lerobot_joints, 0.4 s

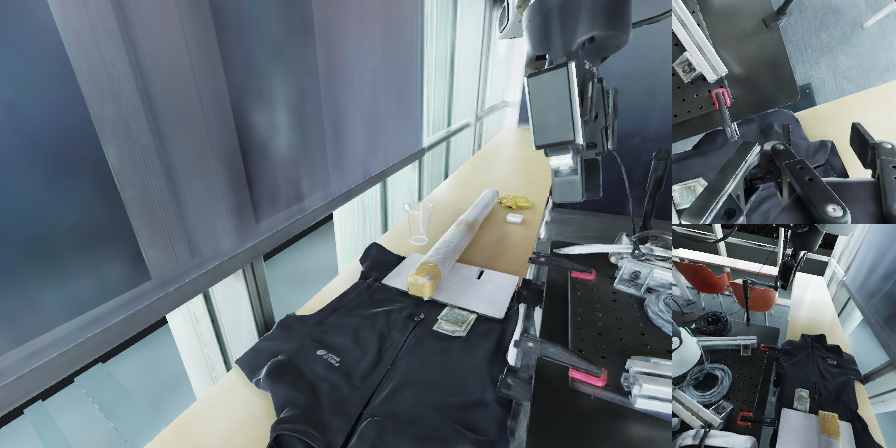R joints 12 -22 12 -147 27 118 21, 326 228 243, -20 29 -94, 25 94 23, 54. Camera 332 572 351, 56 -72 -41, -81 -58 -9
{"j1.pos": 11.6, "j2.pos": -22.3, "j3.pos": 12.1, "j4.pos": -146.6, "j5.pos": 26.8, "j6.pos": 117.6, "j7.pos": 21.2, "grip.pos": 62}

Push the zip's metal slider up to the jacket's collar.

{"j1.pos": 3.2, "j2.pos": -8.3, "j3.pos": 9.5, "j4.pos": -144.4, "j5.pos": 22.7, "j6.pos": 129.9, "j7.pos": 32.2, "grip.pos": 0}
